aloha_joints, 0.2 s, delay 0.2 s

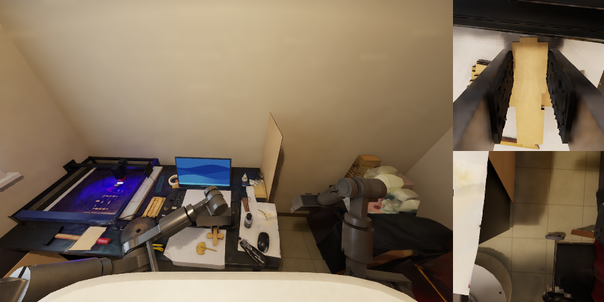R joints 126 -82 -86 -109 8 125 -1, 468 -366 181, 35 0 -94, -1 -100 0, 94. L joints -115 -107 148 -74 -13 101 -64, 449 64 27, 0 0 -100, 4 -100 0, 21. Torso joints 304. Base. Camera 57 0 828, 81 0 -58, 0 -100 0
[-2.009, -1.869, 2.581, -1.289, -0.222, 1.761, -1.108, 0.22, 2.206, -1.425, -1.495, -1.898, 0.144, 2.183, -0.023, 1.00, 0.304, 0.000, 0.000, 0.000]

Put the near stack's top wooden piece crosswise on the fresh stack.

[-2.009, -1.869, 2.581, -1.289, -0.222, 1.761, -1.108, 0.40, 2.206, -1.425, -1.495, -1.898, 0.144, 2.183, -0.023, 1.00, 0.304, 0.000, 0.000, -0.001]
